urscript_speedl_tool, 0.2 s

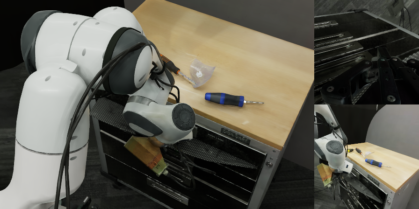R -41 1030 753, -31 86 39, -76 -48 44, 1. Camera 889, 0 74 67, 100 0 0

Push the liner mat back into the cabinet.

speedl(in_tool([-0.084, 0.008, 0.014, -0.02, -0.13, 0.00]), a=5)
rq_move(251)
